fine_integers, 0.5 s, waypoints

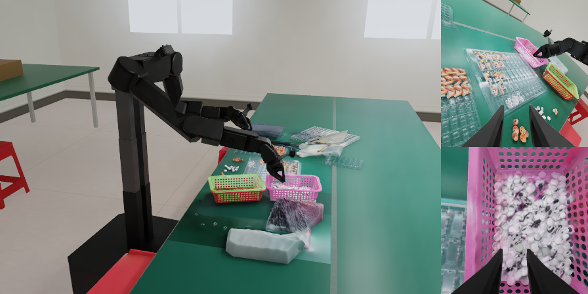R 673 -76 62, 48 11 -87, 24 -97 1, 28. L 404 313 150, 74 -62 -25, -42 -72 55, 29. Camera 989 -1731 815, -32 88 -34, 94 34 0
67306,-7589,6243,-29626,-3679,-7851,2797,40382,31315,14992,20293,-939,12446,2877

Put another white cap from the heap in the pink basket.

63851,-8764,14147,-29505,-3787,-8173,3012,40393,31292,15016,20281,-918,12429,2970
